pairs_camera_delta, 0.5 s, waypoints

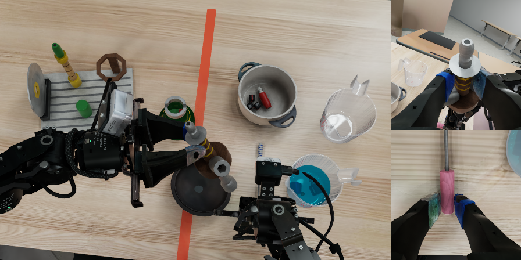R 116 156 880, 1 13 99, 100 8 -2, 13. L 7 17 619, 100 -9 -3, 6 79 -61, 19. Camera 897, 0 -31 -95

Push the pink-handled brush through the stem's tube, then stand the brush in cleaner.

R: position x=-1 y=-1 z=-24 rotation rx=+8.7 ry=-2.4 rz=-4.7 grip=-13 | L: position x=+0 y=+2 z=+2 rotation rx=-0.4 ry=+0.0 rz=+0.0 grip=-16
